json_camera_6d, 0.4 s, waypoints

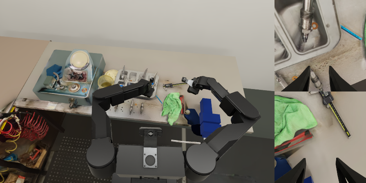R 380 -21 1215, -13 21 97, 42 -87 24, 49. L 79 32 1270, 17 48 86, 86 36 -37, 30. Camera 1175, -1 -52 -85
{"right": {"position": [0.380, -0.021, 1.215], "rotation": [-0.896, -0.444, -0.026, 0.425, -0.872, 0.242], "gripper": 0.049}, "left": {"position": [0.079, 0.032, 1.270], "rotation": [0.485, -0.801, 0.349, 0.857, 0.356, -0.373], "gripper": 0.030}}

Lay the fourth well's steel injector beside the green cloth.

{"right": {"position": [0.380, -0.021, 1.215], "rotation": [-0.896, -0.444, -0.026, 0.425, -0.872, 0.242], "gripper": 0.050}, "left": {"position": [0.097, -0.037, 1.284], "rotation": [0.594, -0.791, 0.145, 0.757, 0.489, -0.433], "gripper": 0.031}}
